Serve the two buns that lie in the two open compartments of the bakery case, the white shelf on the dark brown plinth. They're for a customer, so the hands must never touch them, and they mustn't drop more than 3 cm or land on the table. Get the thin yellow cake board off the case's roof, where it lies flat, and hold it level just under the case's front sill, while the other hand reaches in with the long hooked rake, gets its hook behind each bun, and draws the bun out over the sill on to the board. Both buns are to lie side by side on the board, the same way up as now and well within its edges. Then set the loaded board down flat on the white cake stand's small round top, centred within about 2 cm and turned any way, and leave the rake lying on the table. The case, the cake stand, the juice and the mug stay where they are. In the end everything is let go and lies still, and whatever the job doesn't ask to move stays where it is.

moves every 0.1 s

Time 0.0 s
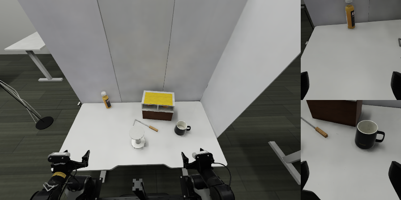C548 R559665309482549585598502519102 L409659304492549587600508504102

R500499504496500500500 L497500508499500503500
R500499509493501500500 L494500517498500507500
R499495524483502500495 L489499539495501516493
R498490536477502501495 L485498557494503523493
R497485554476504501490 L489498570495508528491
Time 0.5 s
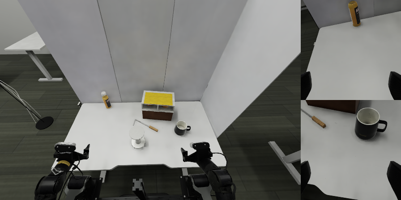C548 R559665316484567572598506517096 L406659316485553584597525502094

R495484565478505502493 L494497574498512529494
R494484573484507502490 L505498574500518528492
R494485576489508501493 L514499573502522527494
R492486577494507502489 L525499570504525524492
R491488576497507502493 L531498568506527521495
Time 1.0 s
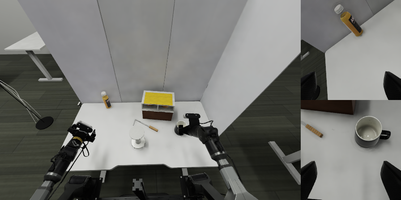C548 R556661340487581557599511507081 L406661341485550585580556481083

R489489576500507502490 L540496566507529517493
R487491576502507502493 L546497565508530514495
R485491576504507503489 L551498562509532512493
R484492576505506503492 L555499560509533510495
R482493576506506503490 L558500557510533508494
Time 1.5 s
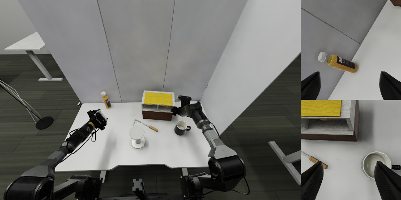C548 R549659374490582557599515496063 L425664369515543589550575455072

R481494575507506504493 L559500555510533505500
R481496568508506504491 L560501552511533503494
R482497562508505504494 L560502550512533502495
R486497546507503502500 L558503548513532501493
R490496533506502501500 L556503546514532500500
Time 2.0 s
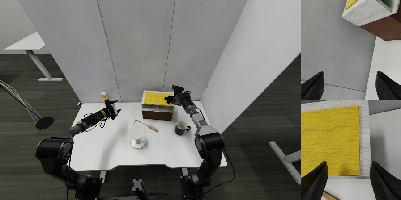C548 R542660396490578562597520490053 L445666389548534581526583450063

R495496519504501501500 L553504543516531500495
R497495511503501500500 L550504541517531499500
R499496506 L545504538519530499495
R499496505 L541504535520529499500
R499497504 L535504531522526500495
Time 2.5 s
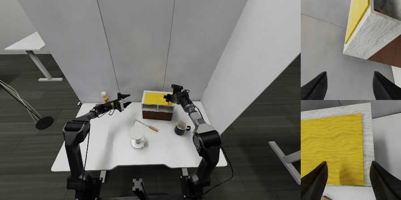C548 R541660400490576564597521489053 L464668409580515558506594467055

R499496504 L531505529524524500500
R499497503 L525505524523520501500
R500498503 L521504519522518501500
L515503512516513500500
L511502507512509500500
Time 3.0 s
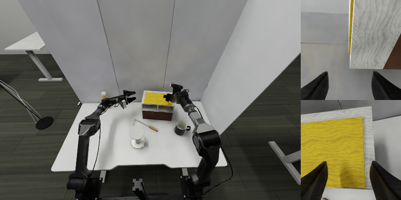C548 R541659401491576565597521490053 L472670420592502539499600496053

L507502503506505499500
L505501501502503499500
L503501499
L503501499
L502500499
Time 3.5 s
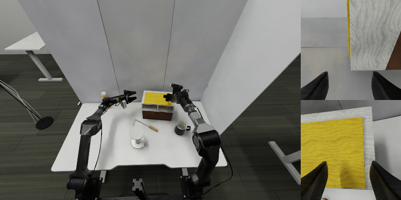C548 R541659401491575565597521490053 L473670420593501537499600500053

L502501500
L502501500
hold
hold
hold
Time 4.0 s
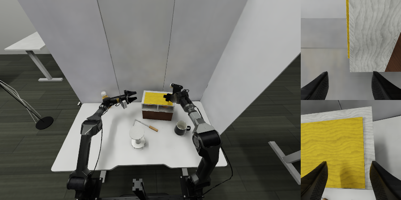C548 R541659401491575565597521490053 L474671420593501536500600499053

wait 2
R500503505
R501505511
R501512522501499500500
R502518530
R503522525
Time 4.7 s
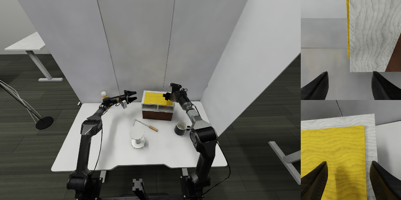C548 R541663408491575566598520491053 L474671420593501536500600499053

R502524516
R500518507
R500514502
R500511499
R501510497
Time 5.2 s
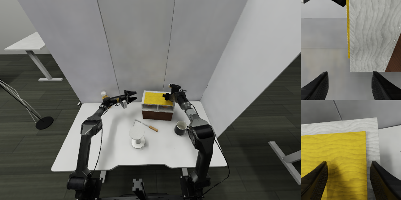C548 R541667412490573568598520492053 L474671420593501536500600499053

R498510496
R495510496497500501500
R486510497497500501500
R479509498497500501500
R471509499497500501500
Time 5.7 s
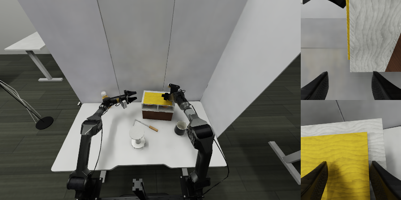C548 R538667413490572568597521492053 L474671420593501536500600499053

R467510499496500500500
R468510498496500500500
R470510497496500500500
R476510496496500500500
R482510496496500500500
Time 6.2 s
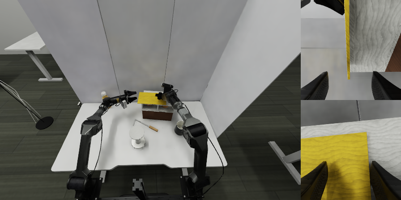C548 R527667414490572568597522492053 L474671420593501536500600499053

R489504494496500500500
R494499493496500499500
R497486489496500499500
R498473485497499499500
R495474466497494498500
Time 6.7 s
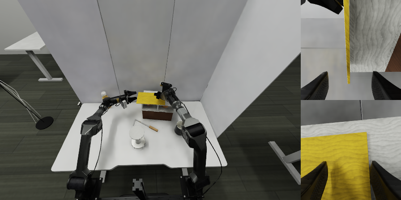C548 R525663412491574566598520491053 L474671420593501536500600499053

R492480448497489497500
R488493432497484496500
R485504425496481495500
R483514434497478495500
R483520444497476494500
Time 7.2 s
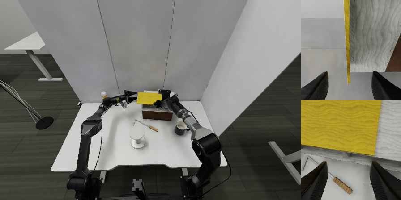C548 R522662387481578560598513513053 L474671420593501536500600499053

R483527459497473493500
R483532469497471493500
R483537479497469492500
R483540486497468492500
R484544492496468491500
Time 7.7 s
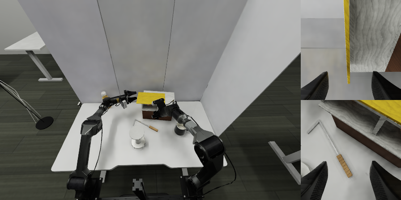C548 R514675377468583546585504552053 L474671420593501536500600499053

R485550496495468491500
R486553496495469491500
R486552497496471492500
R487551499497475494500
R487551501498479495500
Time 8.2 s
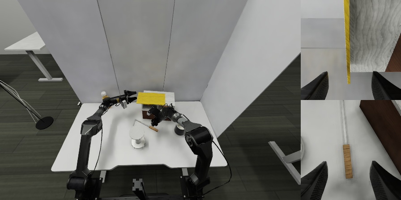C548 R509694376463589528560500580053 L474671420593501536500600499053

R490549502499487498500
R492547503499494499500
R495536502
R497528498
R498516496
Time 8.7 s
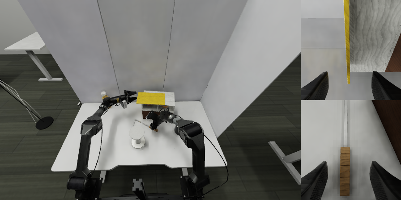C548 R507712378463590524550498586053 L474671420593501536500600499053

R499508495
R500504495
R500504494
R500504494
R500504494
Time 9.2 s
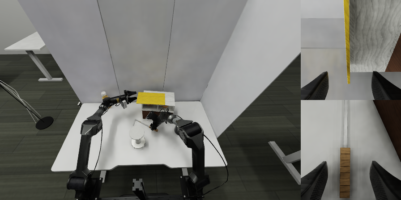C548 R506713378463590524550498586053 L474671420593501536500600499053

R500503495
R500502497
R500501498
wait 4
R499504500
R499509500
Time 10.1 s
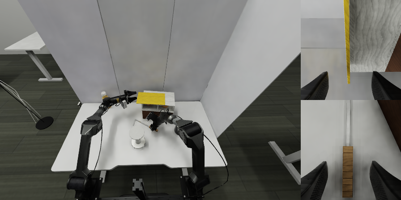C548 R506714377462590522551500586053 L474671420593501536500600499053

R499518500500499500493
R498525501500499500493
R500526501501500500485
R501524501501500500488
R502517501501500500489
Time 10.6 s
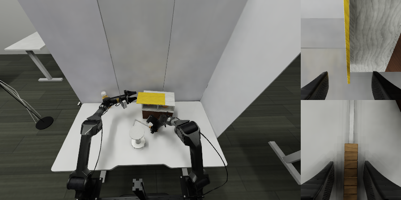C548 R506723376462590521550501587034 L474671420593501536500600499053

R501512502501500500495
R501506502501501500468
R502506501501501500470
R502506500500500499484 L506499500500500500495
R502506499500500499486 L511498501500499500495
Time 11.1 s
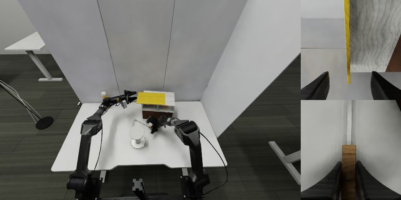C548 R506724376461589522550500587016 L474671420593501536500600499051

R502500500499500499486 L519498503500499500485
R501494500499500499486 L525498505499498500487
R502479496500503499490 L521499507499498500484
R501465492500505500490 L516501507499498500490
R506454476501515501490 L507502506499498500469
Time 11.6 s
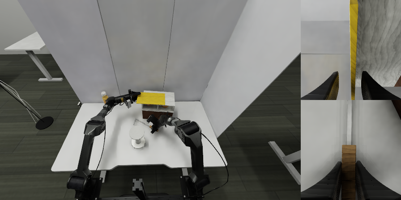C548 R507719374463590523554500584016 L483669421594500535501600500021

R510451461502523502490 L502502506499497500473
R513452450502530503490 L500502504499498501487
R515453450504533503490 L500501504
R514450453505534504490 L500499503
R513448456506535504490 L500499503
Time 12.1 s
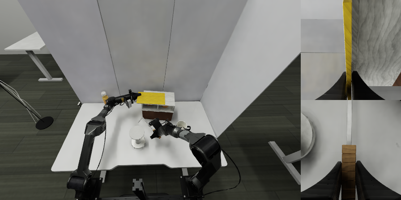C548 R513701353475589537583500556016 L483670422593500536500600499004

R509444464507535504490 L500497501
R507441471507535503490 L500496499
R502435482509535503490 L499493489
R496428491511535503490 L498491480
R493431498512531503490 L497493459501498500497
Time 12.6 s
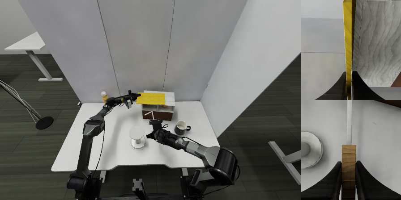C548 R514681343493586551598498517016 L482670420593502537500600497004

R494438501511527503490 L496495443501498500497
R497456503508519501490 L496496431502498500497
R498472504505513500490 L497496427503499500497
R499486505503507499490 L498499429503500500497
R499491506502504500490 L498501433502500500497
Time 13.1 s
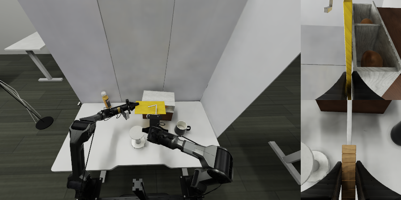C548 R511666342504581558600500493016 L480669393591503542499600495004

R498494507501502500490 L499510453501502502497
R498496508500502500490 L500519470500504503497
R497500508499501500490 L501528488499506505497
R497504508497501501490 L502537496498507506497
R495511508495501501490 L501535499497506506497
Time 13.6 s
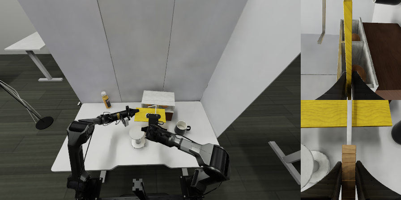C548 R510668344506583555600499491016 L481678384593508537494600493004

R494516509494501502490 L500521503499504503497
R492517510494500502490 L499507502
R492515510494500502490 L499501501
R493509508496499502490
R494504507498499502490
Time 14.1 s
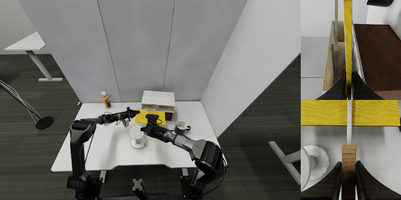C548 R508676346506588546600498491016 L481681385593510535492599492004

R495499505 L498499499
R496496505
R497494505
R498494505
R498494505 L500498499
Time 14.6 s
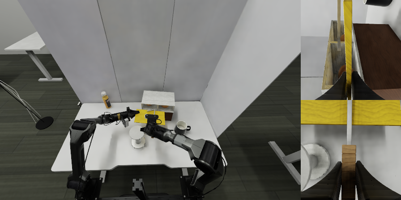C548 R508677346506589545600498491016 L481682385593511535492599492004

R498494505 L501498499
R498495504
R499496503
R500498501
hold
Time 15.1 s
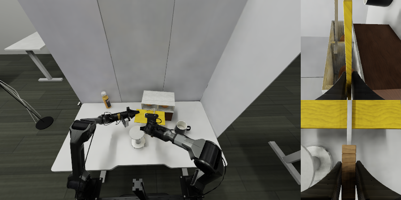C548 R507676347505588546600499491016 L481681385593510535492599493004

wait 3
R501499504 L500501499499501500497
R501498508 L500504499
R502497520 L501511498497502501497
R502498529501500500490 L502516498496503502497
R503496537 L502521500497503502497
R504494540 L503523503497502501497
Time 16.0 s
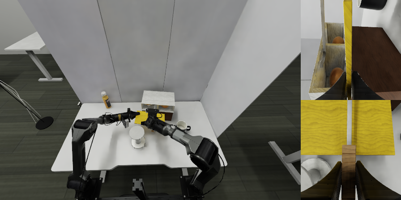C548 R508674357505588548600500491016 L482687385594513532490599489004

R504494542 L506518506499500500497
R504496543 L509512508501499498497
R504498544 L512505511504498497497
R505499544 L516500513505498496497
R505500540 L513496509505499497497
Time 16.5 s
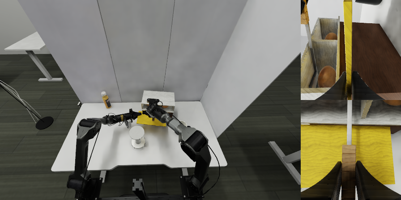C548 R510673377504587548600500491016 L485692389594511534492599490004

R505500536 L508494505503499498497
R503501525 L504495502
R502501516499500500490 L503496501
R500510506498500500490 L503496501
R499518501497500500490 L502497500
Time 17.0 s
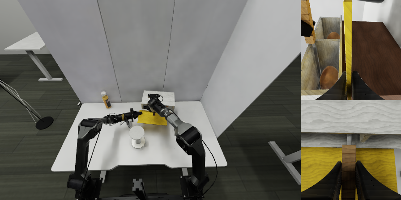C548 R511673386505587548600500491016 L486691390594509534493599492004

R498524499496500501490 L502497500
R498529499495500501490 L502497500
R498522494496501501490 L502497500
R498514490497501501490 L501498500
R496506479497501502490 L501498500
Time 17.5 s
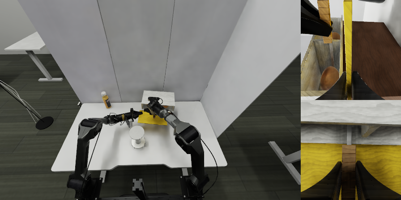C548 R511682385506590544600498491016 L486691390594509534493599492004

R495501471498501502490
R493497464
R492495462498500502490
R493496462
R495496463
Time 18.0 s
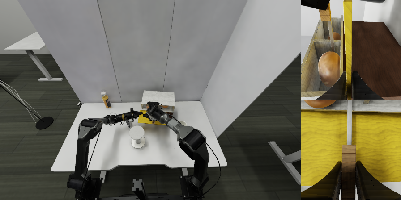C548 R510681372505591542600499492016 L486691390594509534493599492004

R496498464498501501490
R496498467
R497499470
R498500471
R499501473
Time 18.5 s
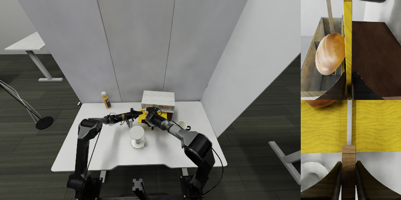C548 R508681360504591541600500491016 L486691390594509534494600492004

R499501474
R499501476
R499500478
R499500483
R500500488
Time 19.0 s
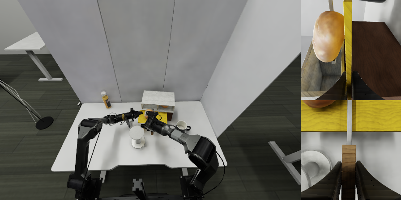C548 R507681352504591541600500491016 L486691390594509534494600492004

R501497492
R502494495
R504488495502500500490
R506483495504500499490
R510482489505500499490
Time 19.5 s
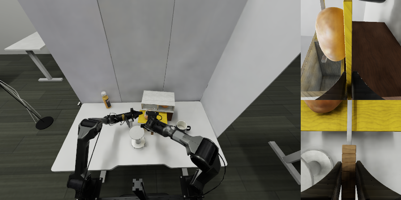C548 R507679352503590543600501492016 L486691390594509534493599492004

R515484483505501499490
R530492482503501499490
R543498484
R553502487
R556503491
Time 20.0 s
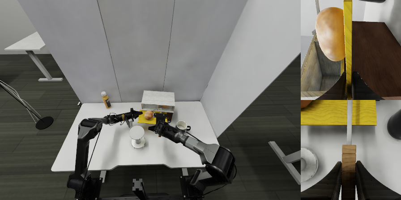C548 R522675346504588547600500491016 L486691390593509534493599492004

R551503492
R545504492500500499490
R532504493
R522503494
R510502495
